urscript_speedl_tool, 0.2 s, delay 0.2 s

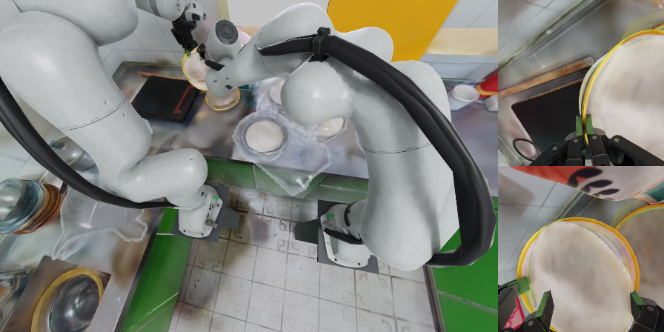R -239 524 745, -44 70 56, 60 69 -40, 88. L -343 486 812, -27 95 18, 79 32 -53, 6. Camera 924, -8 92 38, 100 9 0

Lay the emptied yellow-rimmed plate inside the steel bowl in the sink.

speedl(in_tool([-0.003, 0.212, 0.024, 0.00, 0.00, 0.00]), a=5) # right
rq_move(0) # right
speedl(in_tool([-0.002, 0.052, -0.032, 0.25, 0.01, 0.00]), a=5) # left
rq_move(255) # left
